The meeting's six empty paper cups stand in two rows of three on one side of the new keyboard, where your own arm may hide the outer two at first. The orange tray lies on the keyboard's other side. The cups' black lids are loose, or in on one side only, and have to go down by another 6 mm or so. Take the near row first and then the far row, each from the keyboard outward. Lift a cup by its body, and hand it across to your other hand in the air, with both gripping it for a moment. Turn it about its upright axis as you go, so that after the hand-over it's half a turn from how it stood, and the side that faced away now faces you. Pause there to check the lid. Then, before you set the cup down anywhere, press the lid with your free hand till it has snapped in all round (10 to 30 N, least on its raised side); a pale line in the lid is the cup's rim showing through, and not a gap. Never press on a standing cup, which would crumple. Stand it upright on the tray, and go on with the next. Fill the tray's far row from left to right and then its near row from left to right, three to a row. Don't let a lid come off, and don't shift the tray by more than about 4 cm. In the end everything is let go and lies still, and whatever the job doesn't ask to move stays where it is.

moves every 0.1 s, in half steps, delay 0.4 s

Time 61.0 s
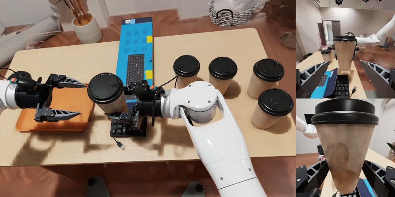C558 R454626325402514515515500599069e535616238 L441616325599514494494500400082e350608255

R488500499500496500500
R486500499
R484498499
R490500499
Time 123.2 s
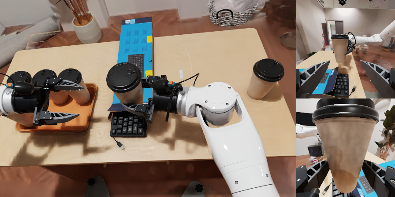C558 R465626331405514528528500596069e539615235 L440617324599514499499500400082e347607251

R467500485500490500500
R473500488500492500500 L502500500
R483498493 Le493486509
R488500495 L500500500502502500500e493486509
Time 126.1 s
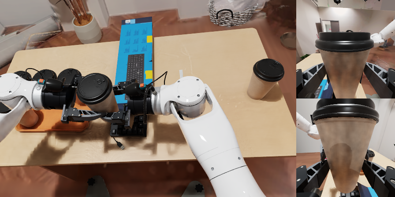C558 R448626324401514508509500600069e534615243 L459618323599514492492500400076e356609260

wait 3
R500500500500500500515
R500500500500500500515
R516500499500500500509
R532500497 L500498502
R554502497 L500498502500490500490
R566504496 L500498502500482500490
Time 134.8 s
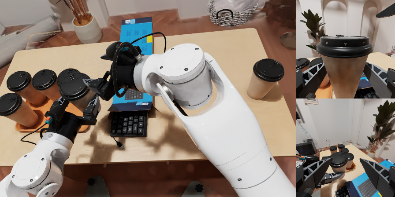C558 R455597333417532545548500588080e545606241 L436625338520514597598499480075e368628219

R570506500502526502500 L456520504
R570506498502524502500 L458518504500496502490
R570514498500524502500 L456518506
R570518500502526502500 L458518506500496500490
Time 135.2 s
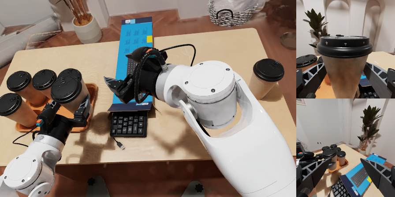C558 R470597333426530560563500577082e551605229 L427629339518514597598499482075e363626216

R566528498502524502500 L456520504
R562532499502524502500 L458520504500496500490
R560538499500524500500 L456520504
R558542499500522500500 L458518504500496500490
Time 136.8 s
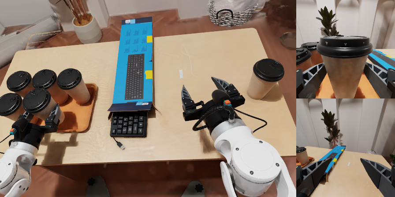C558 R520621334477521595597500523082e542611194 L393646342508514599600499492075e354618209

R556550497500522500500 L489512513
R554550497500522500500 L495510510
R554546497500520500500 L501508506
R556546497500520500500 L500506504
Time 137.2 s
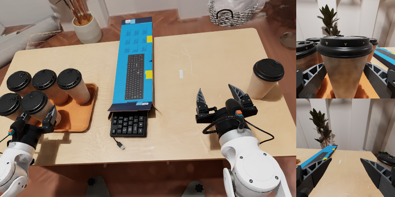C558 R533629334492518598600500508082e538614191 L387652344507515599600500493075e353618210

R556546499502520500500 L502502504
R556546501502520500500 L502500504
R556546501500520500500 L502500502502500500514
R556546503500518500500 L502498502502500500509
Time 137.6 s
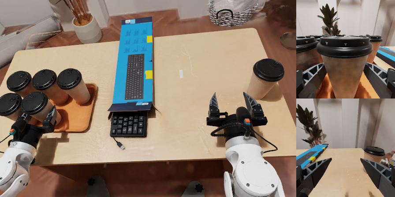C558 R545638333508517598600500492082e534617191 L385655346507515599600500493075e354619212

R554548503502516500500 L501498492502500500506
R554548503500514500500e482518528 L500494482
R530532501498508500500 L501498486
R526524504500508500500 L498496476
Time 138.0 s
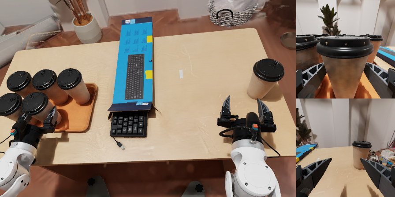C558 R556646334522515596598500478082e530621194 L385655346507515599600500493079e354619212

R531530505502508500500 L497492464
R528536504500508500500 L496496460
R516526501 L498496474
R508514501 L496496480
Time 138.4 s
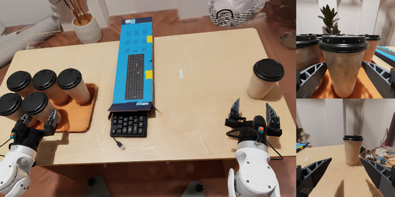C558 R565653334529515594595500470082e528624198 L385655343507514599600499493082e354618209

R506510503 L496494480
R504510504 L498496480
R504510502500502500500 L499496484
R504508502 L499496486
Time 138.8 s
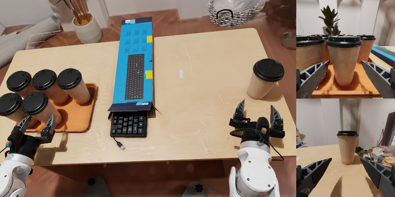C558 R570658335534514593594500466082e527625202 L385655336507514599600499493082e352615204

R504508502 L499494486
R504508500 L499494486
R502508500 L499496490
R500506500 L500496496
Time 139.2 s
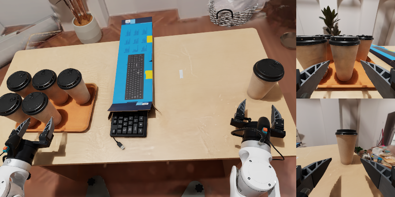C558 R571659336534514593594501465082e527625203 L384654333507514599600499493082e351614202

R500504500 L498496500
R498504500 L498496502
R498504500
hold
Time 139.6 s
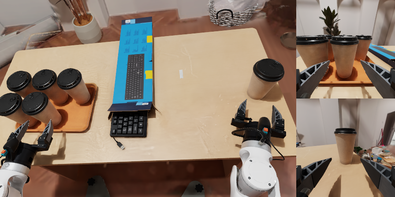C558 R572659336535514593594501465082e527625204 L384654330507514599600499493082e350613200

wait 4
R503502506 L500496498
R505502512 L500492498
R508502523 L501484494
R513504533 L499480492
R518506549 L499470488
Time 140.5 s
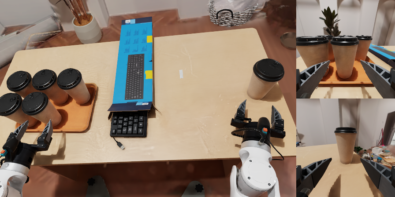C558 R572660336535514593594500465082e527625205 L384654330507514599600500493082e350612200

R523508558 L499464486
R524508564 L501456484
R524510564 L499454484
R521510554 L501452488498504500500
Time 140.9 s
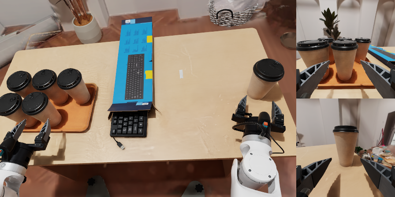C558 R574661342534514593594500465082e528626211 L384650329507513599600500493082e349610199

R516510547 L505452492498508500500
R511508531 L510450495500512500500
R506504520 L512452499500514500500
R501506508498502500480 L514452503500516500500
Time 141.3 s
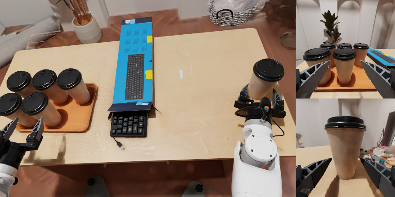C558 R579662355534513593594500465082e529625225 L384640327507514599600500493082e346605196

R496504504500500500480 L518450504500518500500
R496500500500500500489 L521454506500520500500
R498496500500500500494 L523458508500520502500
R498472500500498500494 L525466510498518502500e489490513
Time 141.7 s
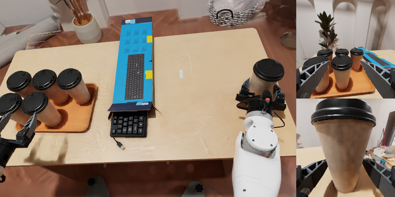C558 R582663360535514593594500465078e529623234 L386630326516514598599500484082e340599196

R500452500500498500494 L529470509500520500500e491496515
R496430498502496500504 L525476508502516500500
R486428495502492500500 L517486507500512500500
R485424493502492500500 L519490506500512500500
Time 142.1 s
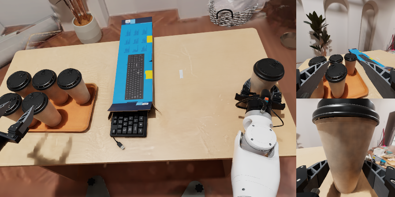C558 R581663361534514593594500465069e529623233 L391621328530514594595500470082e336594198

R492452495 L510494505500508500500
R484454495502492500500 L512498503500508500500
R469448491500488500500 L516498503500510500500
R467430491502486500500 L518498502500512500500
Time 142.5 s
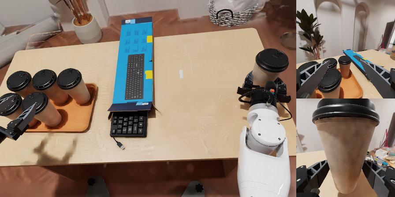C558 R579650360530515594595500469069e532622227 L396617329541514590591500459082e335593201

R475454494502490500500 L512498501500508500500
R471460491502488500500e502500482 L512500501498508498500
R453458486500482500500e506498475 L518500500498512498500
R453450486502480500500 L518500502500512500500
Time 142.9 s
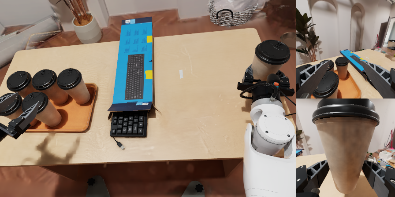C558 R574640359524515596597500476069e535621222 L399616330547514587588501452082e333592204

R446462485500478500500 L524500500500514500500
R442472483500476500500 L528500498500518500500
R436486482500472500500 L528498500500520500500
R436496482500472498500 L528500500500518500500
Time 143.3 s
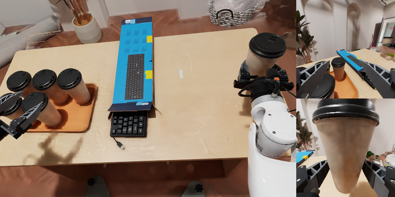C558 R566631357513514598599500487069e537620218 L402616330554514583584500446082e332591207

R434498482500474500500 L528500500500518500500
R432498480500472500500 L530500497500520500500
R432500480500472500500 L528498500500520500500
R432500482500472500500 L528498500500518500500
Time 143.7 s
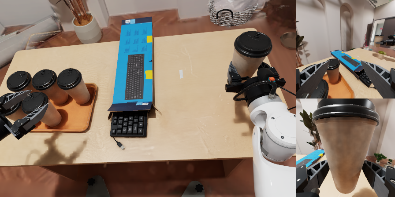C558 R553626354494514599600500506069e540618213 L408616329564514575576500435082e330589212

R430500482500472500500 L528498500500518500500e504512526
R432500482500472500500 L528498498500518498500e506516526
R432500480500472500500 L528496500502518498500
R432498482500472500500 L528498500500520500500
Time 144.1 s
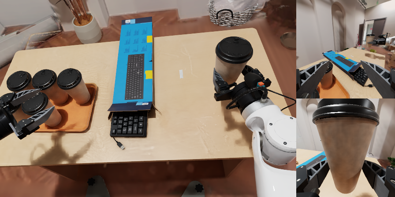C558 R539626350474514595596500527069e542616211 L414617328574515565566500425082e329588218

R432498482500472500500 L528498502500518500500
R432498482500472500500 L528496502502518498500
R434500484500474500500 L530496499500518498500
R434498484500474502500e496504518 L528496502500518500500
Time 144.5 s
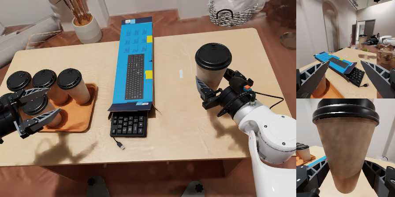C558 R525626346454514588589500546069e544614211 L420617327583514554554500416082e330591224

R434500482500472502500 L530496499502520500500
R434500484500472500500 L530498501500518500500
R434500484500472500500 L530496501500518498500
R434498482500472500500 L530496499502518498500
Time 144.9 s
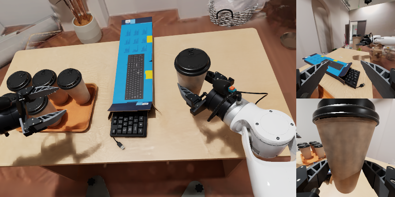C558 R511626342437514576577500564069e545613214 L426617327590514541542500409082e332595230

R434500482500474500500 L528498500500518500500
R432498482500474502500 L528496500500520500500
R432498482500472502500 L526496502500520498500
R432498484500472500500 L524496500500518498500
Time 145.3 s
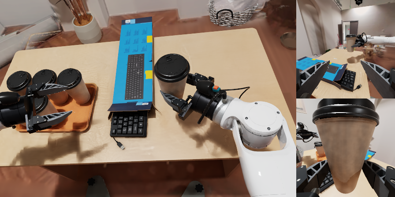C558 R497626338422514561562500578069e544614220 L432617326595514528529500404082e336600237

R432498484500472500500 L522498500500518500500
R432500482500472502500 L520498500500518500500
R432500484500472502500 L518496500500518500500
R432498482500472500500 L516496501500518500500
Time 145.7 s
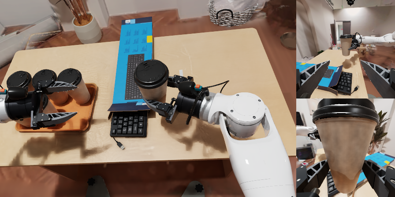C558 R483626334412514544545500589069e543614226 L437617325598514514514500401082e341603244

R432496484502476500500 L512496503500516498500
R438498485500480500500 L510498501500512498500
R459500490500488502500 L506500501
R467498491500494502500 L504498500
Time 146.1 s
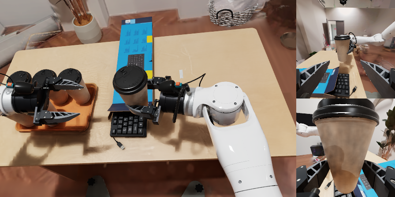C558 R469626330404514525525500597069e539615235 L440617325599515500500500400082e345605251

R467500489500494500500 L504498500500502500500
R465498491500494500500 L504500500
R471496494500496500500 L504500500500504500500
R477496494500496502500 L504500498
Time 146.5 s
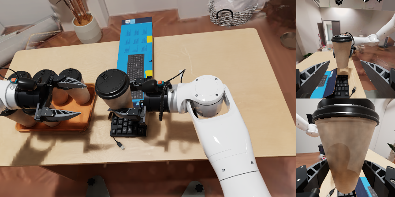C558 R458626327402514513514500599069e535616241 L441616325599514494494500400082e348605256

R482496496e505494508
R484498495e507492505
R488500495 Le492488505
R484496495500498500500 Le492488505
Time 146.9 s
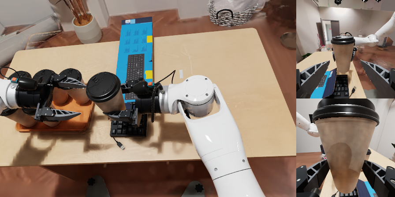C558 R453627326402514510510500599069e533616242 L442616325599514492492500400082e349605256

R484498495
R488498497
R494498499
R496498498
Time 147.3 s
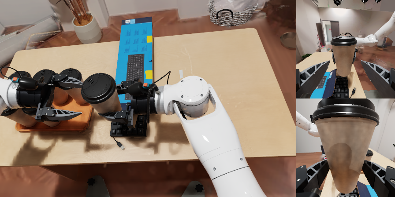C558 R450626325401514509509500600069e534616243 L442616325599514492492500400082e349604257

R496498498
hold
hold
hold
